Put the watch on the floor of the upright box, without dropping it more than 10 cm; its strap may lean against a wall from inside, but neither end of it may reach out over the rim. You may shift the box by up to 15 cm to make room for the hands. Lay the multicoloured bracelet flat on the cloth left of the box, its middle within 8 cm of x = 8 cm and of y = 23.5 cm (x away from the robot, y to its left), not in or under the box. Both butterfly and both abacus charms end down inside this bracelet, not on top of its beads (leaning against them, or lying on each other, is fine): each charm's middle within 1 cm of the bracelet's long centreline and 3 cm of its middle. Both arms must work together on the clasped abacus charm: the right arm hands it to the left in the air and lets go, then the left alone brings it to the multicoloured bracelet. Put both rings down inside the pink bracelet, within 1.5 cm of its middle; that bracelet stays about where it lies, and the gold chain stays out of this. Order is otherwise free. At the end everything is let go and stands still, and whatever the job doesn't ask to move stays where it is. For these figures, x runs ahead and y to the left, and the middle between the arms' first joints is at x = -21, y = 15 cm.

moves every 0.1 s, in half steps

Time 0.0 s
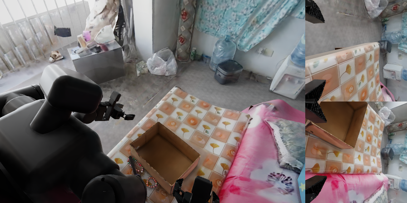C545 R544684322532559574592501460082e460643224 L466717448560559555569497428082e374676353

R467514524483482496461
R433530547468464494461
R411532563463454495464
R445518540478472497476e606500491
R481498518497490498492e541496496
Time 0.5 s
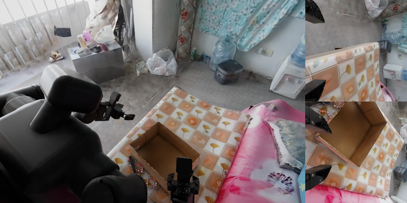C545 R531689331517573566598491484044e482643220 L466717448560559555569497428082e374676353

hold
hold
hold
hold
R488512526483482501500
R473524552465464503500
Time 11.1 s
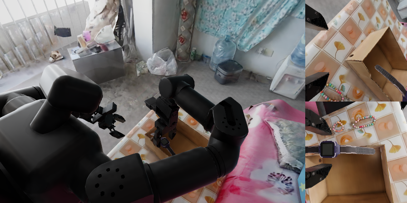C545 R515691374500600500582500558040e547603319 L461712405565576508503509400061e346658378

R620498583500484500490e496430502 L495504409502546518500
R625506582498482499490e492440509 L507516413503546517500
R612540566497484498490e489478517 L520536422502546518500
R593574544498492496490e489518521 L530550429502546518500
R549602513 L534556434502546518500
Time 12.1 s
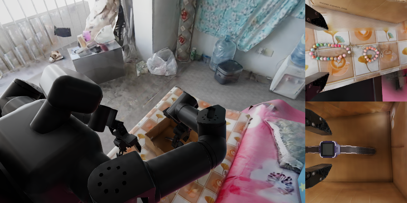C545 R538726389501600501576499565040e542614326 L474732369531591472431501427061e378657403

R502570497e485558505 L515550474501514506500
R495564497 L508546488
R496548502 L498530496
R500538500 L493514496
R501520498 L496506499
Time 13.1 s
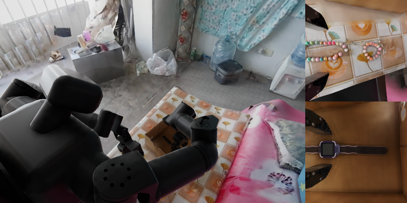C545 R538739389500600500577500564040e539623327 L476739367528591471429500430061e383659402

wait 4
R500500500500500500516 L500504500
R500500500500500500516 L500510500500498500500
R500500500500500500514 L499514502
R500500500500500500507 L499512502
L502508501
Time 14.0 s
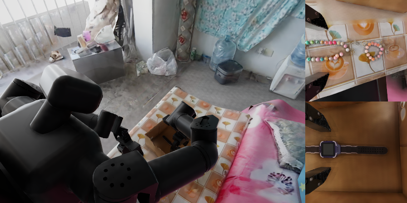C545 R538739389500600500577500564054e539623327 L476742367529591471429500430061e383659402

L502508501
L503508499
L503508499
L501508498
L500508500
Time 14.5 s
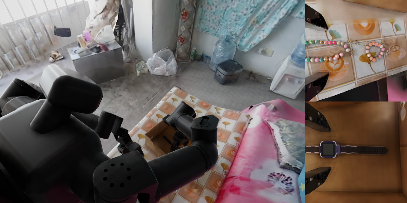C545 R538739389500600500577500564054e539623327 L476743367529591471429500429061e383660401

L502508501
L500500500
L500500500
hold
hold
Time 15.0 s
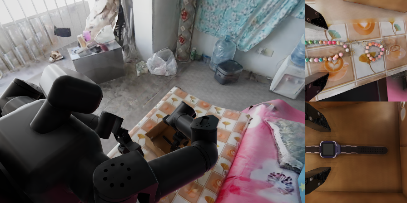C545 R538739389500600500577500564054e539623327 L476743367529591471429500429061e383660401

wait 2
R500452500 L500496500
R500404500 L500490500
R500376507 L502490501498500499460
R495378504 L502494504499500497460
R476394489500510500500 L501498503500500500460
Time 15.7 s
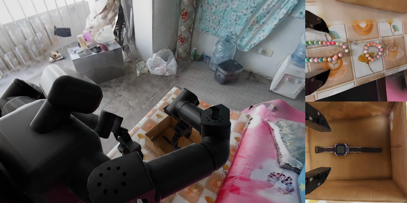C545 R538716388500600500578500563054e544611324 L476742367529591471429500429047e383659402

R459406478500522500500e514486478 L500500500500500500460
R429438463502534501467e506546480 L491494511500506500460
R408464451503544502467 L479488525500510500460
R391488436499550504472 L466488545503518499490
R391490429499558502488 L459490552503526499490
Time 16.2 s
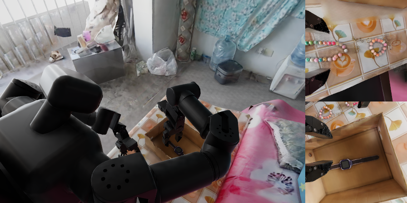C545 R523706381500600502591499541024e546615319 L471740371526591468422500437047e379655406

R376496416497570501500 L453496557502530501490
R370502403494580498500e527504441 L453500560502530501490
R384534393488588497500e521532435 L463506552503518499490
R401568385482588498500e512560434 L473512542503508499490
R414600394483574501500e500580442 L485508519
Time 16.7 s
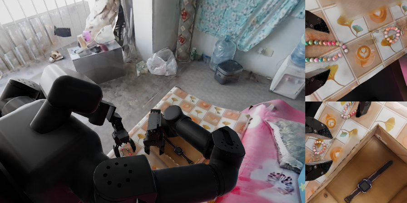C545 R500714367501600503599499487022e548622309 L462741382520591464412500452047e373647411

R422606422491556503500 L495504508
R433596449498550503500
R441592454498550503500
R458578465496528502500
R472566477496506502500
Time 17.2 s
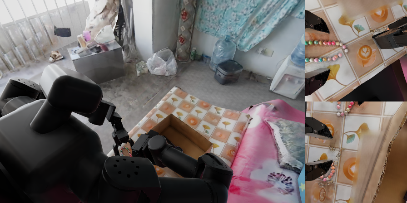C545 R487734357500600500588500452022e544639302 L462741382520591464412500452047e372647411

R490536493
R497516493
R497502498
R497502498
R497502498
R497502498
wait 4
R500504500500502500500 L499500502500500500514
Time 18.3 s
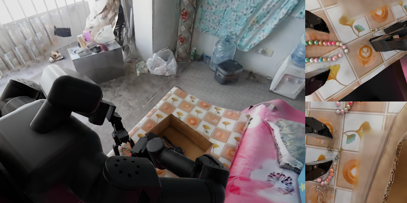C545 R486739356500600500588500452022e543641302 L462741382520591464412500452047e373647411

R501508498500506500500 L499500502500500500514
R501510498500506500500 L500500500500500500513
R501510498 L502498497500500500507
R503508499 L502498497
R501508498 L502496497
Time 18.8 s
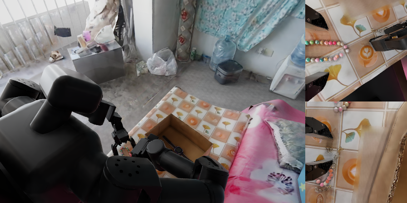C545 R486741356500600500586500450022e542642302 L462741383520592465413500452060e373647411

R500508500 L502496497
R500508500
R500500500 L500500500
R500500500
R500498500
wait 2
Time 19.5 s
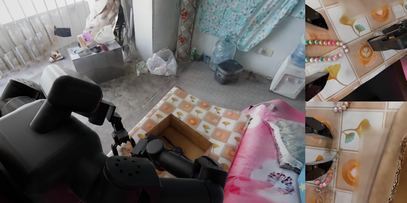C545 R486742356500600500586500450022e542642302 L462741382520591465412500452060e373647411

R500500500500500500478
R500500500500500500477
R503500499500500500484
R504500498500500500488
R504500498500500500488
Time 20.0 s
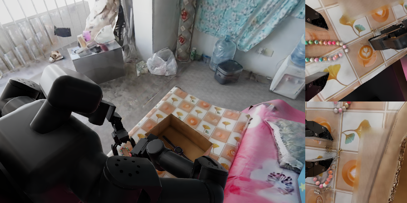C545 R486741356500600500586501450012e542642302 L462741382520591465412500452060e372647411

R501500498500500500488
R501480498 L500472500
R500460500 L500444500
R498468506 L502456504
R497486508 L501484506
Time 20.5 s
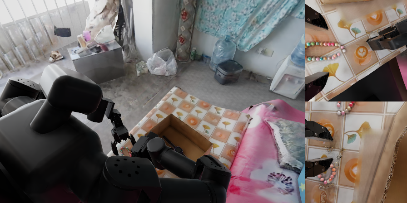C545 R486737356500600500587500450012e543640302 L462734382520591465412501452060e370644412

hold
hold
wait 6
R478490526503480499490 L482476520481490485460
R457482551506460499490 L464450541464482471460
R438486576508452498490 L447444570459472468466
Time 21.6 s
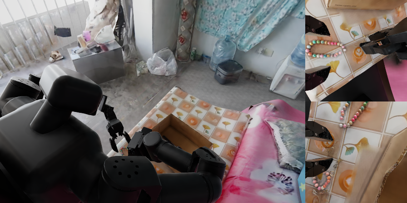C545 R481735361499600502593501462012e542640308 L459729385531583454415502447036e361640411

R434496586507452497490 L449442563459474468484
R428502592507452497490 L449446560457474467494
R431504594507454497490 L449446560457474467500
R444510578507454497490e424500579 L447448559457474467500
R456514567508454496490e428502563 L447448559457474467500
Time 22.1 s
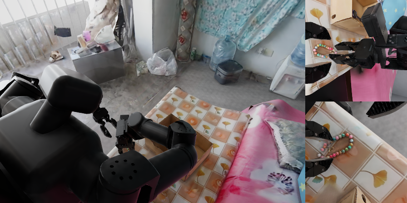C545 R462735384498600509600501509012e524638334 L446710400566542438431502428020e347634406

R472520539504468498490 L467476536476484482500
R483518522501482498490 L488500511493494496500
R502514508499494497490
R502506501
R501502498
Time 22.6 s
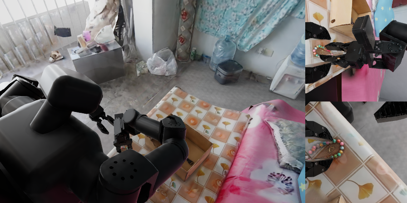C545 R459737388498599510598500520012e518638339 L444708403571534438435500424020e347635405

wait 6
R500500500500498500514
R500500500500500500510
R516488487498504499508
R532476473496508499500
R556482455496510499500e556510448
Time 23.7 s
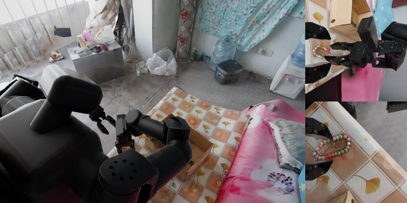C545 R464735384499600508599499517021e523637336 L444709403571534438435500424020e347636405

R571490443497510501500e563516429
R576502428493510503500
R576500428494510501500
R573504433494510501500
R565508437494510501500
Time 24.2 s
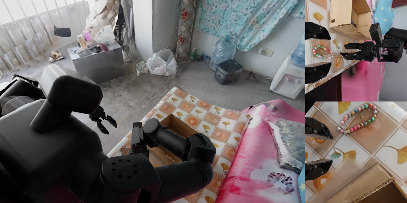C545 R484736368500600503600500507021e537638319 L444709403571534438435500424020e347636405

R550516454494508501500e522510448
R535524465493508500500e510516463
R514516483496506499500
R506506494
hold
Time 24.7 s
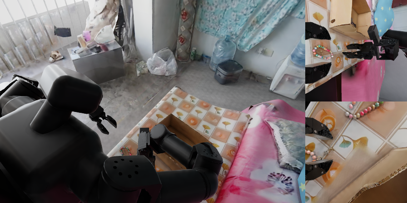C545 R490739362500600500600500503021e540640312 L444709403571534438435500424020e347636405

hold
R500504500
R500508500
R500510500
R500510500
R500510500
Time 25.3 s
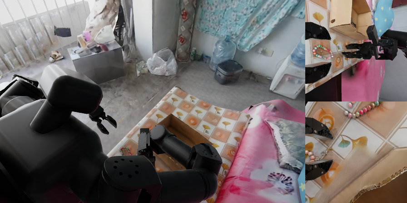C545 R490740362500600500600500503021e539640312 L444709403571534438435500424020e347636405

R501510498
R499508497
R499508497
R498508499
R500500500
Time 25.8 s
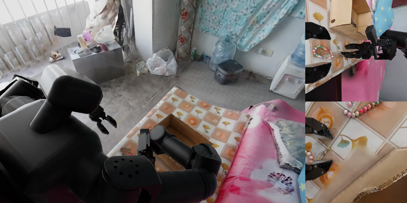C545 R490742362500600500600500503021e539641312 L444709403571534438435500424020e347636405

R500500500
hold
hold
R500500500500500500478
R500500500500500500478
R503502499500500500485
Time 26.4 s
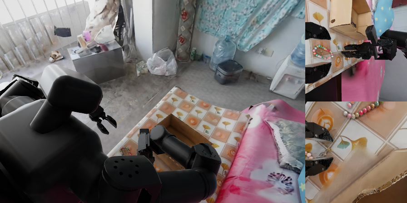C545 R490741362500600500600500503009e539641312 L444709403571534438435500424020e347636405

R503502499500500500491
R503502499500500500491
R503502499500500500491
R503482499
R503462499
R501468503
R499488504
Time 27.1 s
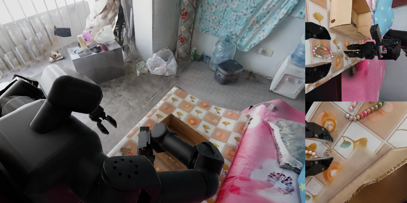C545 R490737362500600500600500503009e540639313 L444709403571534438435500424020e347636405

hold
hold
R471490519500494500491
R441480538500488500491
R413484560500484500491
R408496567501484498491
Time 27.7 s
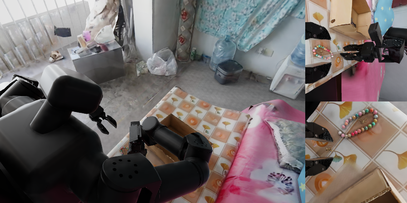C545 R477734371500600500599500511009e533640323 L444709403571534438435500424020e347636405

R414506561500484500491e421520573
R428512551500484500491e423518559
R456518534500492500491
R474518519500496500491
R494514506
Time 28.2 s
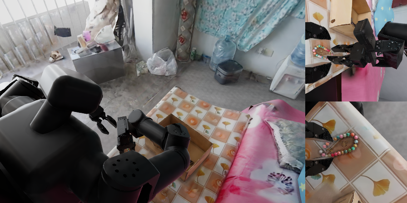C545 R464737380500600501598500520009e519643335 L444709403571534438435500424020e347636405

R496506499
hold
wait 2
R498500499499498502514
R498500499499498502513
R522486485500496500511
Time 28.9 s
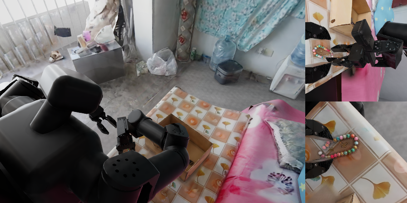C545 R464737379499600500598501521018e520643334 L444709403571534438435500424020e347636405

R542474468500490500505
R573482447500488500500
R586492434500488500500
R594502426500488500500e567502417
R585504429502488501500e556502415
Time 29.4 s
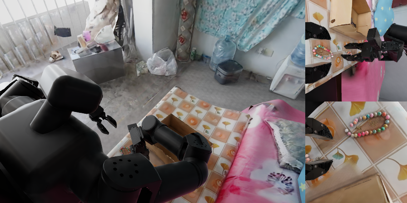C545 R485736365501600500595499531020e534641321 L444709403571534438435500424020e347636405

R559516443501488503500
R542522458499488502500
R517514478499492502500
R505504492
R497498498
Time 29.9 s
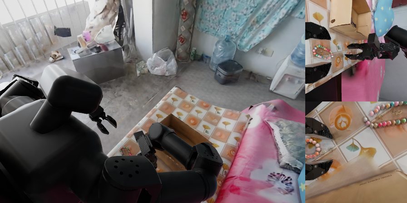C545 R493739358500600500593499537020e539641312 L444709403571534438435500424020e347636405

hold
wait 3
R500504500499504502500
R500510500499506502500
R501512498500506500500
R501510498
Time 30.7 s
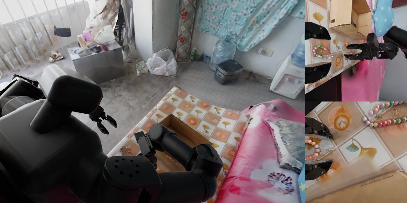C545 R492740358499600500594501534020e539641311 L444709403571534438435500424020e347636405

R503510499
R502510501
R500508500
R498508499
R500500500
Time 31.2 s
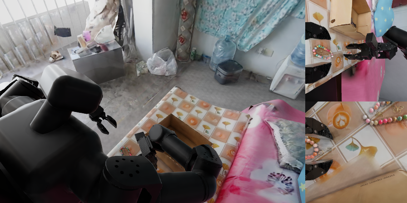C545 R493742358500600500594500534021e539642311 L444709403571534438435500424020e347636405

hold
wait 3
R500500500500500500479
R500500500500500500479
R500502500500500500484
R501502498500500500492
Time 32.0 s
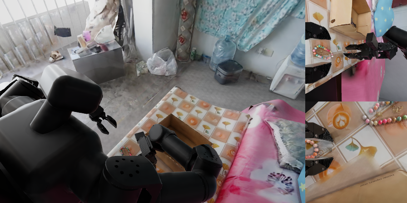C545 R493741358500600500594500534008e539641311 L444709403571534438435500424020e347636405

R501502498500500500492
R500502500500500500492
R500482500
R501462498
R501470503
R501488506
hold
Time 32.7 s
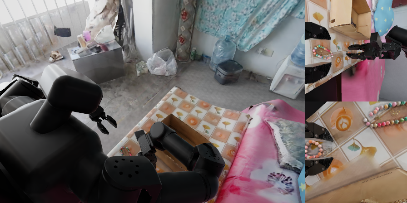C545 R493737358500600500594500534008e539640312 L444709403571534438435500424020e347636405

hold
R476488522
R450480544
R427486567
R423496574
R416500577
